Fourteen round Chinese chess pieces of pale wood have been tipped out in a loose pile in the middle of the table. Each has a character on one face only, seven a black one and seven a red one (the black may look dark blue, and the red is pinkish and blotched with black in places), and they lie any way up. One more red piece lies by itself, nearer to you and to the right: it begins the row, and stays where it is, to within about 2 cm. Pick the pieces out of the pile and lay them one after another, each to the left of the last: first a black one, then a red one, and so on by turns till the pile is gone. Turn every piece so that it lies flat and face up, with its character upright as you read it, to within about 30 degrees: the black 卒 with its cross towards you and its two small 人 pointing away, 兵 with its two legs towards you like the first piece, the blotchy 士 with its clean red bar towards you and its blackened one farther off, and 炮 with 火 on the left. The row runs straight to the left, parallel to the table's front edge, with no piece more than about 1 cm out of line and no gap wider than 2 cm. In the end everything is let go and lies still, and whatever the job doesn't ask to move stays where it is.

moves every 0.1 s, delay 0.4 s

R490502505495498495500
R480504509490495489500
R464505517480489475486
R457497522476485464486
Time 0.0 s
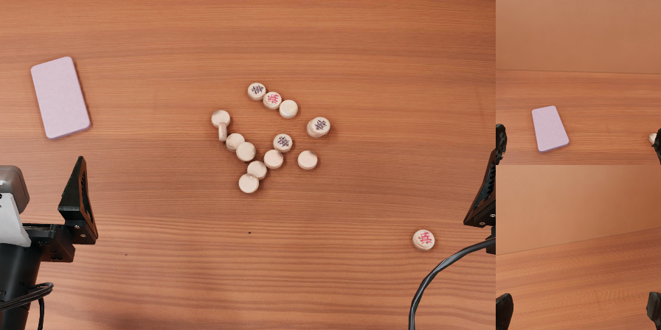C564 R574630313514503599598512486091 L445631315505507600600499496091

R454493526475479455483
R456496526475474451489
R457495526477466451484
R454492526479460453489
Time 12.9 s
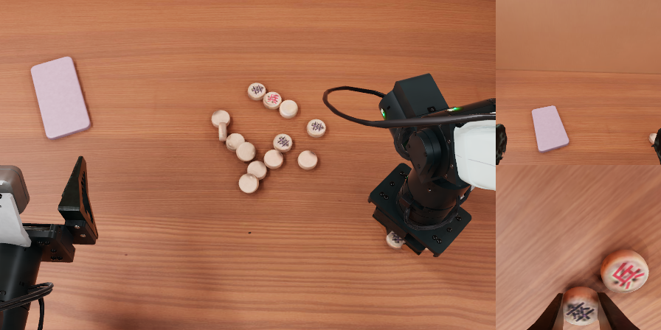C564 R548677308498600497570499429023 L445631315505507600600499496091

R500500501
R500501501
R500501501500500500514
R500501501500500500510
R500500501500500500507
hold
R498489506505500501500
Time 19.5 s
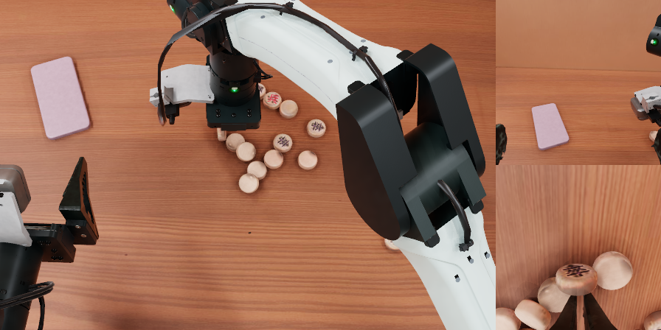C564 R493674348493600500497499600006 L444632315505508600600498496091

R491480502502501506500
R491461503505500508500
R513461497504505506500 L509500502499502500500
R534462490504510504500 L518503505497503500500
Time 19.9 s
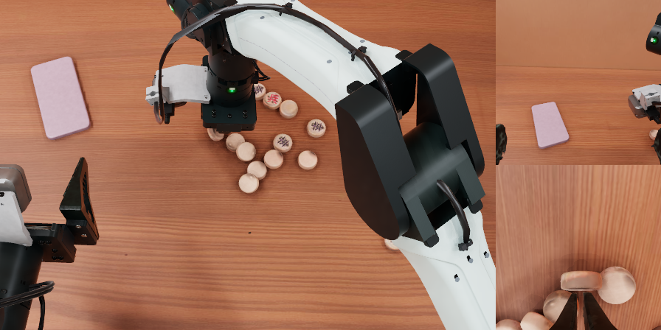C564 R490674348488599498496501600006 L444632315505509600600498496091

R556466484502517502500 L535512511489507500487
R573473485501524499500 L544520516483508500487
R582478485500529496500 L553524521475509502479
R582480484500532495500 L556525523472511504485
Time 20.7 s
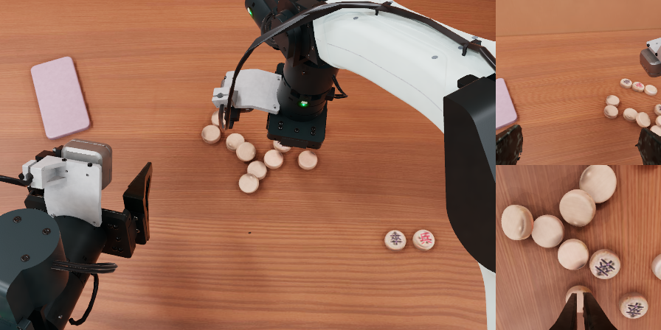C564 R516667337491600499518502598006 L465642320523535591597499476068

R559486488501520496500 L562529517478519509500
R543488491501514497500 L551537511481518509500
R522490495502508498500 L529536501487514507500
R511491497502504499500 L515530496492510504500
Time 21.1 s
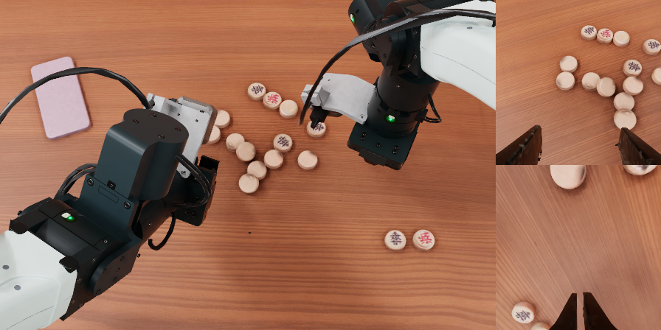C564 R542664330496600498547504588006 L486653328528569566592501460045

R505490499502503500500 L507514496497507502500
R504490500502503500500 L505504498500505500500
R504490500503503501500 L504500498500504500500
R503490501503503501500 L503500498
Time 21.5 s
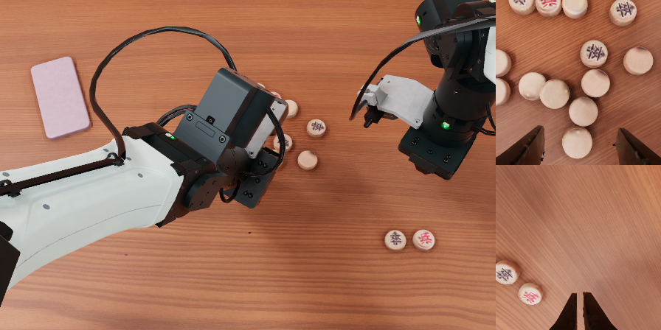C564 R555663327500600497559503581006 L500667331528585545585500447043

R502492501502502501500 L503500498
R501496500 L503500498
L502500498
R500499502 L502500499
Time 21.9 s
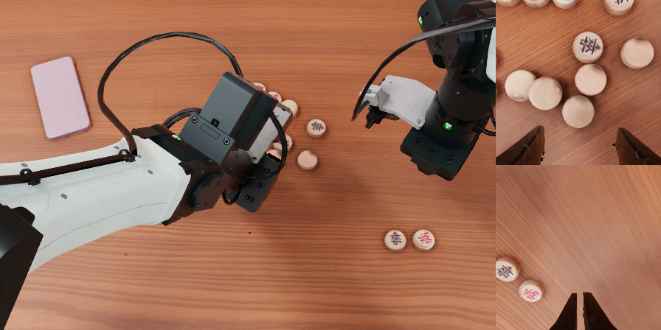C564 R555662326500600498559502581006 L501669331528585544584500445043

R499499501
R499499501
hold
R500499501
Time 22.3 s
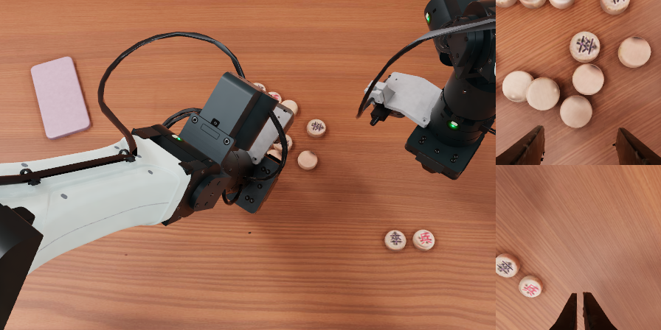C564 R556661326500600499560501580005 L501669331529585543583500444043

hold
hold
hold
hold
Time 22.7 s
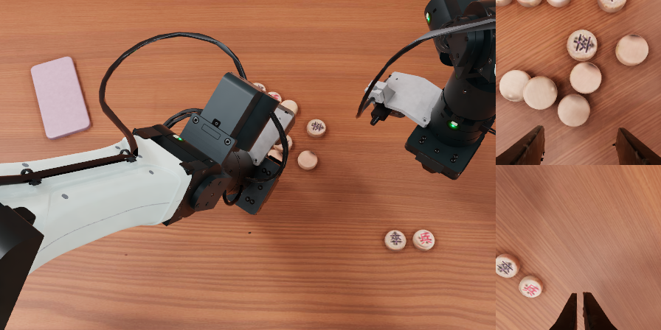C564 R556661326500600499560501580006 L501669330529586542582500443043

R508499499501503500500 L501484502504499497500
R516499496501506500500 L503468504508500495500
R530500491500511499500 L517467510501502500500
R538503485498515499500 L531470516494505506500
R534505485498514500500 L544480523488507511495
R526505487498510500500 L544494523483509515495
R512505490498505500500 L538510520481509515500
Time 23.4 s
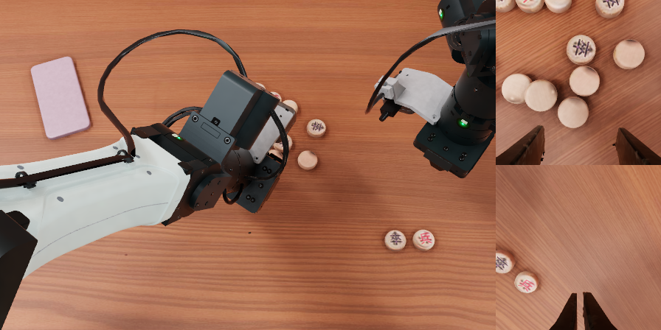C564 R559659326499600500564500577006 L502666330530586542582500443043

R505505494 L534519520483509514500
R500506495 L521526514487507510500
R500506495 L512529509492506506500
R500505495 L503517503496503502500
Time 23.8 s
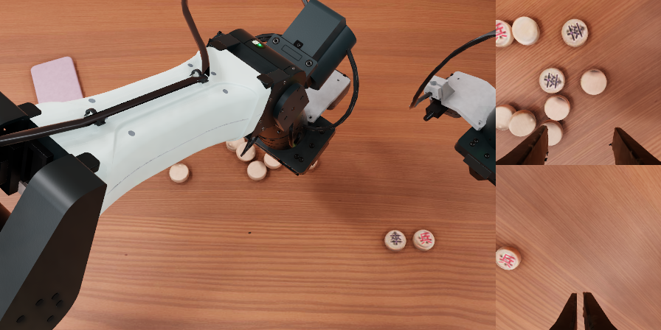C564 R570659323499600500574500567006 L515661335517596523577502436039

R500505495 L501507502
R500504497
R500503498
R500502499 L498501500
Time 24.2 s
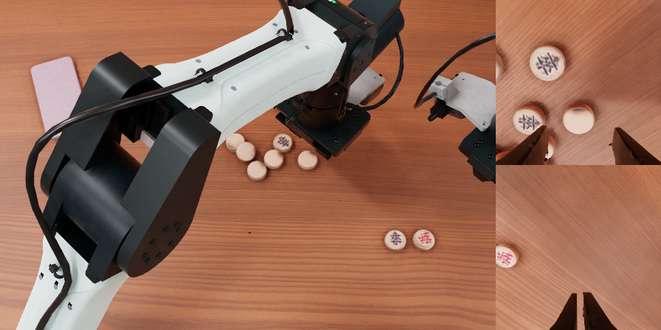C564 R571659322499600500575500566005 L522669339506600508572501430039

L498501500
L498501500
L498501500
L498501501
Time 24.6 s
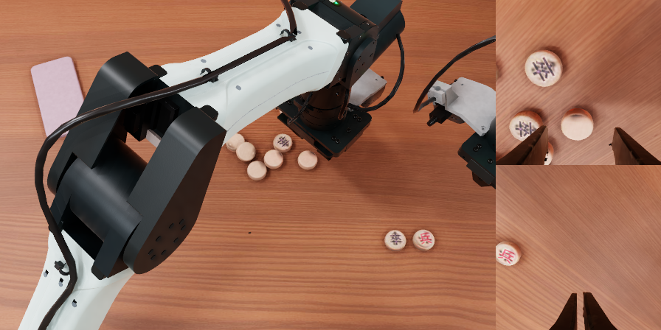C564 R571660321499600499575501566005 L523670340506600507571501430039

L498501500
hold
L495507498499500503500
L490513496497500506500
L489519495496500507500
L491521496496500507500
L495517498498500505500
L497513500
L498508503501500502500
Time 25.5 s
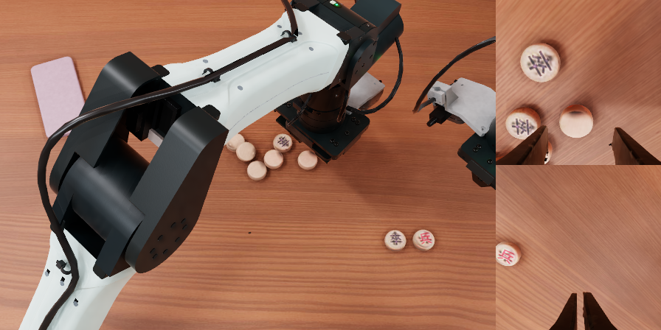C564 R571660321499600499575501566005 L522671338504600505571500429039

L497507502
L497506502
L497504502
L497503502
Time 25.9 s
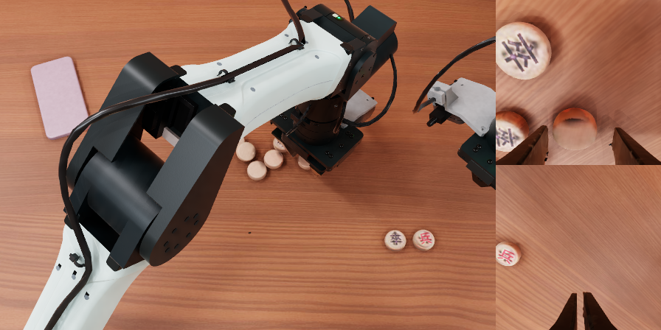C564 R571660321499600499575501566005 L520677337500600500571500429039

L497503502
L497503502
L497503502
L497503501
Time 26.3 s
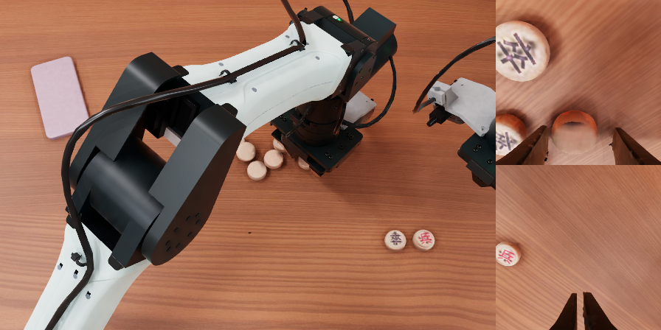C564 R571660321499600499575501566005 L520678336499600499571500429039

L497503500
L497503499
L498503499
L498503498
L499502498
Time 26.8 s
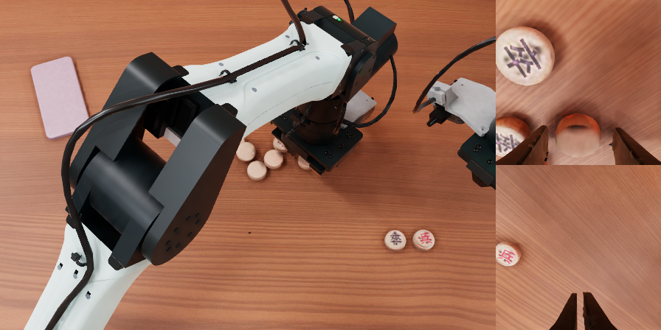C564 R571660321499600499575501566005 L520678337499600501571501429039

L499501499
hold
hold
R494496499504501503500 L500501499499500500476
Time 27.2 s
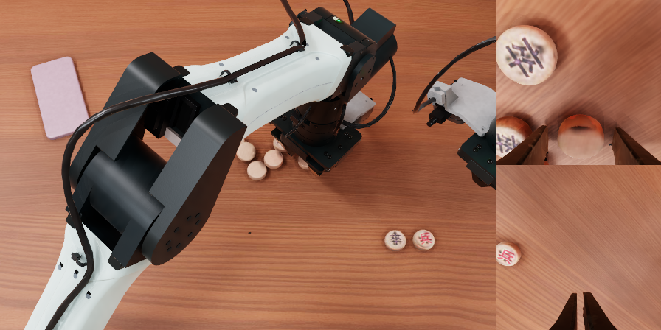C564 R571660321499600499575501566005 L519678337498600501571502429039

R487491497508502506500 L500501499499500500476
R474479494516503515511 L501500499499500500474
R461467494524504523511 L501500499499500500477
R450460492530502533516 L503482503503500497477
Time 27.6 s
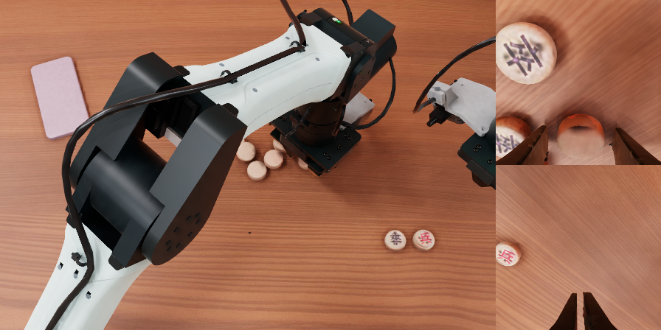C564 R571660321499600499575501566005 L519678337498600501571502429039

R444459489531500539510 L506464506506500494477
R441460486529494544515 L505448503507492485490
R441461485527489547511 L504433499507483476490
R440460483524481547516 L500422490506472461490
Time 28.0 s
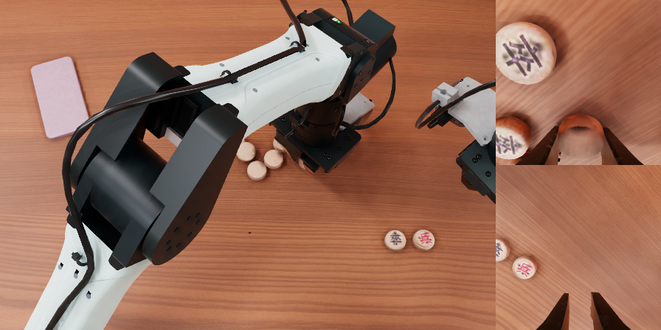C564 R565655320488597519578497563018 L519679337498600501571502429023

R440459479522474547511 L494423483502463451490
R441457477520469543515 L488430471494463444490
R443458473518465539511 L489437464488466441490
R448461471513464532506 L490440457483475438490
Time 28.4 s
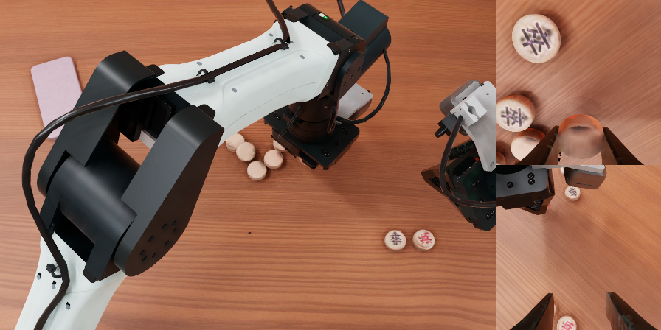C564 R551645319454572552576501565039 L519671336510599506575496434023

R453468469508464527500 L490440454480482435490
R458473470504466520500 L488437450478494437490
R462477470501467516500 L486437445476505441490
R464478473500469511500 L484437441476516451490
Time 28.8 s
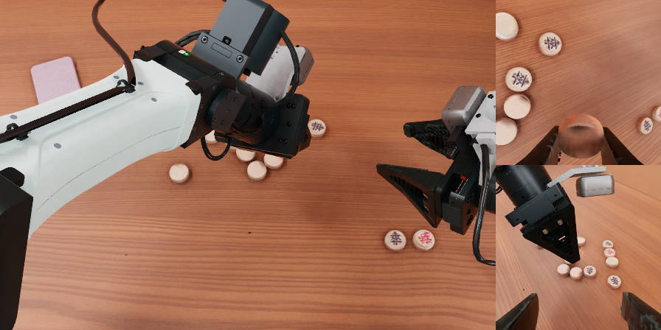C564 R536632318420530552555500584057 L514652332558578523579452463023

R466481475498471508500 L481438437477525461490
R472483480498477505500 L484448445482525474490
R478482486499482503500 L488460452485522484490
R486486491498489501500 L493476466488516492490
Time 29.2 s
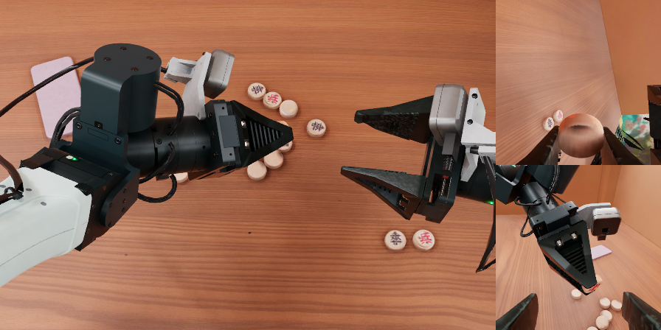C564 R523622313404506526525491596057 L508635323592529526536409477023

R492489495499493500500 L495485477492510496490
R495491497500496500500 L497491485496506498490
R496489498503496501500 L497491489500504499490
R496489498504496501500 L497491492502502499490
